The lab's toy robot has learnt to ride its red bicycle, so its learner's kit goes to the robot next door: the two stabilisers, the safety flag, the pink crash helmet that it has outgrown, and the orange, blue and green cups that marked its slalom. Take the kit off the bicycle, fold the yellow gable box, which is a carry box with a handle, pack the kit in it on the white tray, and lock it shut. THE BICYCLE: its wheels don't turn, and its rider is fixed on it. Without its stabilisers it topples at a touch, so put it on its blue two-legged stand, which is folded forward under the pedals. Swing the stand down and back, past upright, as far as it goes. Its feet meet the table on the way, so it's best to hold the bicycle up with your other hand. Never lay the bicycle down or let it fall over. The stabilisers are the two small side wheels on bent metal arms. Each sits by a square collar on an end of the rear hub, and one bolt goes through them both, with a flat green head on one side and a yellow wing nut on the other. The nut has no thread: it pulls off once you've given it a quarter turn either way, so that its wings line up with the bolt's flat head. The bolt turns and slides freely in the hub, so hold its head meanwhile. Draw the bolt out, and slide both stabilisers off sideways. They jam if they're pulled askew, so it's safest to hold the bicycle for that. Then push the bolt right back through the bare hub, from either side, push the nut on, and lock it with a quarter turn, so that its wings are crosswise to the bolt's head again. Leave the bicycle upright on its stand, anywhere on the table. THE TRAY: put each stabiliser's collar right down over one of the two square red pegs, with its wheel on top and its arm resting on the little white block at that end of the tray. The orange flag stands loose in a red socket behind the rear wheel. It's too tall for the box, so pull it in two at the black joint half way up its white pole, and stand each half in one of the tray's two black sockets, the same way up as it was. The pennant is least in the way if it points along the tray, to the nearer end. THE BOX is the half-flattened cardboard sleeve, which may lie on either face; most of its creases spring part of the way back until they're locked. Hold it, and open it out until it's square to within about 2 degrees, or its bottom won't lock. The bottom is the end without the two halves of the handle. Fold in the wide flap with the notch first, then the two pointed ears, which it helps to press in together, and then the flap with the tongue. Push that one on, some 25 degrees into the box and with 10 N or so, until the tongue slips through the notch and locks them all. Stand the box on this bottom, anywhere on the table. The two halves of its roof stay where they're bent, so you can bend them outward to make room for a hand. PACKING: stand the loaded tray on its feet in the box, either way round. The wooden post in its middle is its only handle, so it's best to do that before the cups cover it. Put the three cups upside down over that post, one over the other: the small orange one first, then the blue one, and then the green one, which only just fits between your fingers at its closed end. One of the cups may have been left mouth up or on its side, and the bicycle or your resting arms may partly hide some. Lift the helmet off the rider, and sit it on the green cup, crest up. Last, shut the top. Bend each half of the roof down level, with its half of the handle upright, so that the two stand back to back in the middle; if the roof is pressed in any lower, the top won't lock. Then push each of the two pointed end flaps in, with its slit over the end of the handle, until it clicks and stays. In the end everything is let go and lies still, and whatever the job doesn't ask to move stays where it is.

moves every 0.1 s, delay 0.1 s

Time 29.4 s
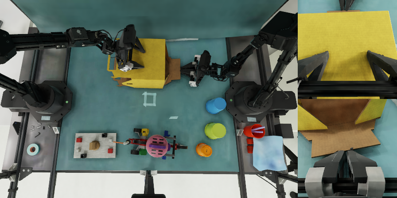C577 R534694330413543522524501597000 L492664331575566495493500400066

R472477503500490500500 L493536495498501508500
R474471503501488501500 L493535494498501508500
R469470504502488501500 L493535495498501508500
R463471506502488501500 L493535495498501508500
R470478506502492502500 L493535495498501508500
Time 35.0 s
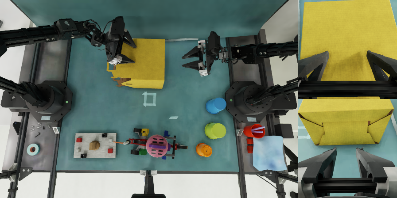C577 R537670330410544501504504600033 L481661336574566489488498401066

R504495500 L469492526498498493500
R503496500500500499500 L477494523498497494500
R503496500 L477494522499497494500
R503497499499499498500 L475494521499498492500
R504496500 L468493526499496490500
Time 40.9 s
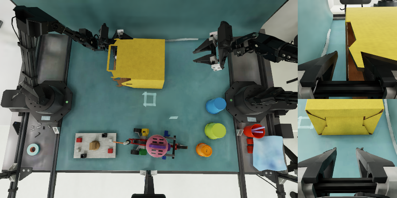C577 R547659331419558503504500600033 L484681357600499496496501400021

L500500500501500500479
hold
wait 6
L499492499498498502498
L497485499496496505498
L494479498492492509498
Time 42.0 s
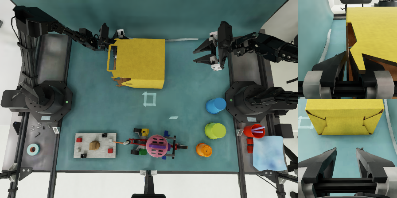C577 R547659331419558503504500600033 L484680357600502498498499400002

L492476498489489512498
L491475496488487512499
L490475495488486512498
L490477494489485512498
L490479495489484512498
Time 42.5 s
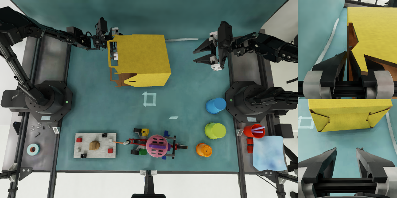C577 R547659331419558503504500600033 L481673356597520513516486402002

L490480494489483511498
L489481493489483511499
L489481493489482510498
L489482492489482509498
L490484492490482510498
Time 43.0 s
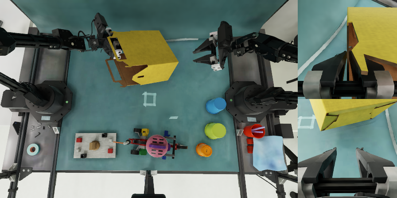C577 R547659331419558503504500600033 L476665353585542532545476414002

L491487491491482511499
L492488491490482511498
L493487491489483511498
R486497502506504503500 L496485492487484509499
R473494504511509506500 L497484493485485508499
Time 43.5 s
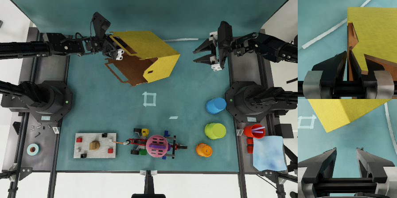C577 R546659332418557505505498600033 L472662348565563543569475432002

R468490501514511505500 L498485492484487508498
R471488500513513504500 L499487491483487508499
R477482501512514502500 L501487491483488508499
R480478502510515500500 L501487491484488509499
R481470503509514497500 L501490491484489509499
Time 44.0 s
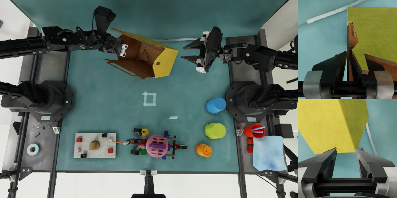C577 R533653333419550532523477595033 L470658343546582534584473452002

R480463503507513495500 L501493491484489510499
R484465504506511495500 L502496492484488510499
R487471499500505494500 L503497496490492507499
R486470495496504492500 L504498497491492507498
R487474494494503494500 L504497498494493504499
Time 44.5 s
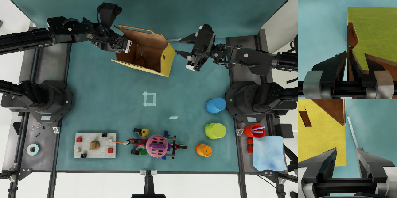C577 R527641335431555546532467589033 L470658339530593521592477469002

R482472486491500493500 L504499497492491506499
R481471484489497492500 L504499496491490508499
R483473485490497493500 L504499496492491508499
R480476482488494493500 L504501495491490509498
R478479481488491493500 L505503495490489510499
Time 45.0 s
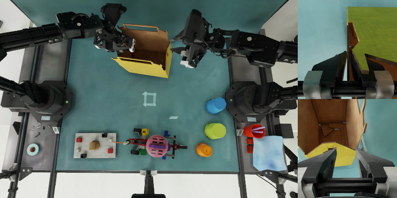C577 R519632328437570534525477594033 L470659337517598511597485483002

R483483485491493496500 L505502498493491508498
R484489487491492496500 L505502498494492507499
R483494488491491496500 L505503498494492507499
R484495491492492497500 L504503499495492507499
R487498496493494498500 L503503500497495504499
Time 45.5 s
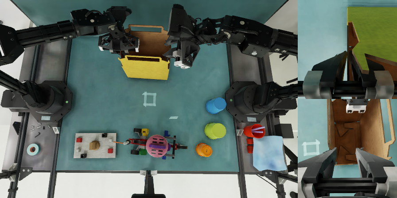C577 R512629321441579514511491599033 L471662335503600501600497495002

R490498499495496498500 L503502501499497502499
R491499500496496499500 L502501502
R492498501497497499500 L502501502
R493498501498497500500 L503501503
R493498501498497500500 L502501502
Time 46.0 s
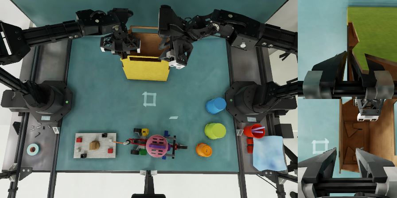C577 R508632320444583504504498600033 L471663334501600499600499496002

R494498501498497500500 L502503502
R495496502 L502503502
R498494503 L501502502
R499493503 L501502502
R500493503 L501502502
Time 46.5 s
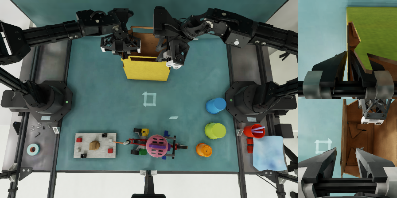C577 R506633319445583500501501600033 L472663334502600500600498496002

R500493504 L500502502
R500494503 L500502502
R500494503 L500502502
R501495502 L500502502
R501496501 L500502502
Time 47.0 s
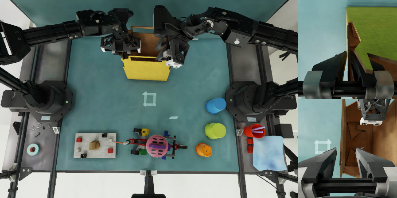C577 R506632320444583501501500600033 L472663334502600500600498496002

R500497500 L500502502
R501497500 L500502502
R501497500 L500502502
R500498500 L500502502
L500502502
L500502502
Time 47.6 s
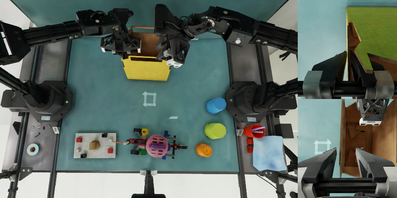C577 R506632320444583501501500600033 L472663334502600500600498496002

L500502502
R498503498499501500500 L500502502
R496506496499502500500 L500502502
R495507494 L500502502
R497508494 L500502502
R497511492500501498500 L500502502
R497514492 L500502502
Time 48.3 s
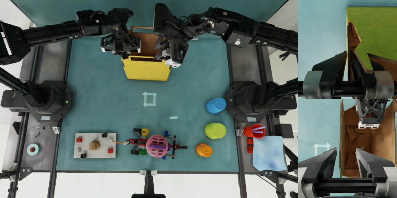C577 R505631320442581503504499600033 L472663334502600500600498496002

R496515491499502498500 L500502502
R496517491499502498500 L500502502
R498516493499501497500 L500502502
R499514494499500497500 L500502502
R500513496498500497467 L500502502
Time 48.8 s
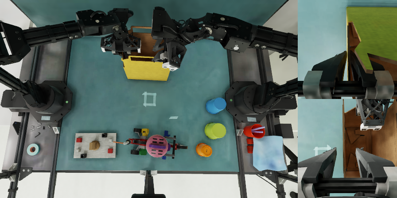C577 R503632318441581505507498600033 L472663334502600500600498496002

R500513496498500497467 L500502502
R500513496498500497480 L500502502
R501512496499500497500 L500502502
R501512496499499497500 L500502502
R501512496499499497500 L500502502
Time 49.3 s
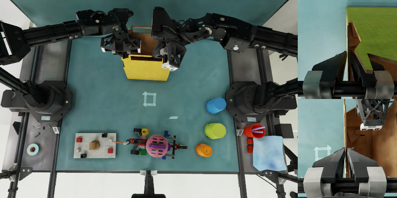C577 R503632318441581505507499600002 L472663334502600500600498496002

R501512496499499497498 L500502502
R501512496499499497498 L500502502
R500511496499499497498 L500502502
R500511496499499497498 L500502502
R501512496499499497498 L500502502
R501512496499499497498 L500502502
R501512496499499497498 L500502502
R501512496499499497498 L500502502
R500511496499499497498 L500502502
R500512490506499496498 L500502502
R500514483514500494498 L500502502
R499514475519499495498 L500502502
R499515473521497496498 L500502502
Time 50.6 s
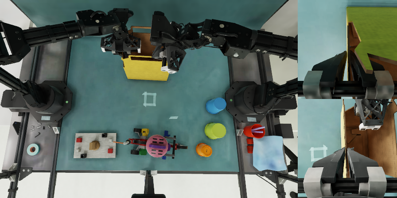C577 R503632317442580515510489599002 L472663334502600500600498496002

R499518473522497495498 L500502502
R499520476522497494498 L500502502
R499521479523498495498 L500502502
R500522483524499495498 L500502502
R501522488524499496498 L500502502
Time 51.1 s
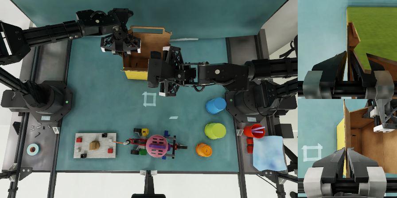C577 R502637302444573539507457590002 L472663334502600500600498496002

R501520493522500496498 L500502501
R501516497518500497498 L500502501
R501514500515500497498 L501502501
R501512502512501498498 L501502501
R501511503511501498498 L501502501
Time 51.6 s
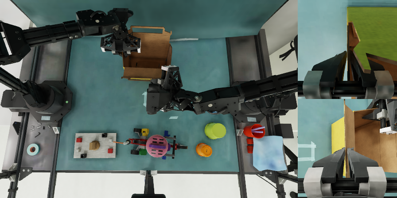C577 R501643297445564554505439579002 L472663335502600500600498496002

R501509504510501498498 L500502501
R501509504509501498498 L501502501
R501508503509501499498 L501502501
R501508504508501499498 L501502501
R501504505506501499498 L501502501
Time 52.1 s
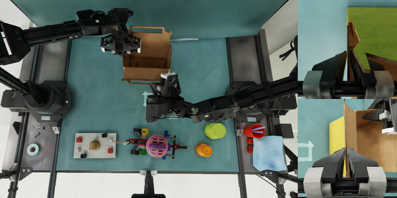C577 R501646295446559560505431572002 L472663335502600500600498496002

R501502506504501499498 L501502501
R501501506503501499498 L501502501
R501501507503501499498 L501502501
R501500507503501499498 L501502501
R501500507 L501502501
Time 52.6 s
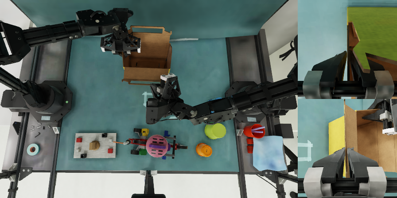C577 R501646295446558561505430571002 L472663335502600500600498496002

R501500506 L501502500
R501500506 L501502500
R501500504501501500524 L501502500500499500524
R501500502501500500524 L500501500500500500525
R500500500500500500517 L499500500500500500518
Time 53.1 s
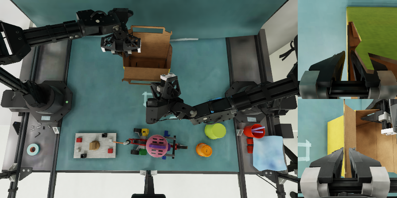C577 R502646297447557562505429570022 L472664335502600500600498497024

R500500496
R500499496 L499484500
R501499495 L499468500
R501499495 L500456501
R500499495 L501460501
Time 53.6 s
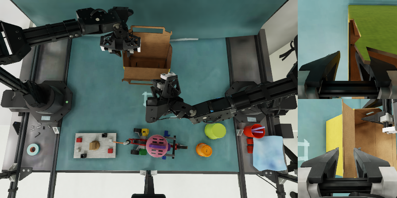C577 R502646297447557562505429570024 L471658334500600499600500496026

R504495491 L501459501
R507492487 L501456500
R509488485 L501461495502503498508
R510485485 L501470490502505498508
R510486488 L502475478502511498505
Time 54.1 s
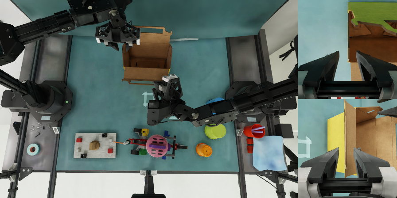C577 R504645294448558562504428570024 L472647333499600499600500494033

R509487490498499501500 L502474470502516498500
R507490492 L501475472502515497500
R507491495 L502476471502515497500
R507492496498498502500 L501475469503516497500
R507493496498498502500 L501477471502515497500
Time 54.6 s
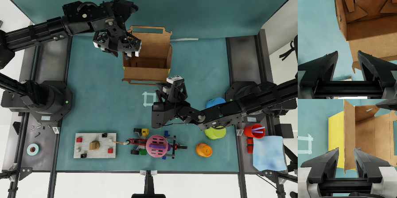C577 R507642292448559562504429571024 L473640320501600500596499472033

R514493497495498502540 L502476469502516497500
R521494498493498501540 L503476467502516496500
R522494498493498501528 L503476470502514496500
R525498496492499501510 L504475467502515495500
R527500494491500501500 L504476467502516495500
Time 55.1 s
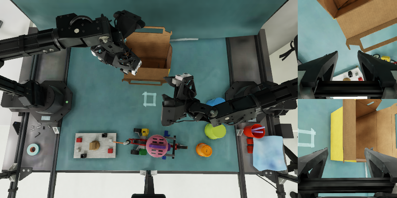C577 R515641292447563556504435576065 L474633305503600501587498450033

R524501494492500501500 L504478470502515495500
R526503489492500500500 L506479468501516495500
R528505485491501500500 L507480466501517494500
R525505485492501500500 L506482471501514495500
R526502485492501500500 L509484469501515494500
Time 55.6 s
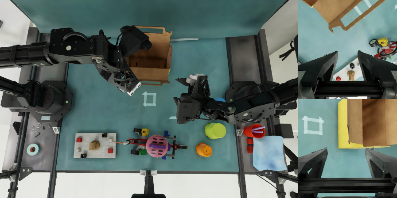C577 R526643289448569550505444583065 L476628290507600500572495431033

R530500484491500499500 L512486468501517494500
R525499485492500499500 L511488473500514495500
R522499484491501499500 L513491471501514495500
R522500482490501497500 L515491469502516495500
R519499483491501498500 L514492473502514495500
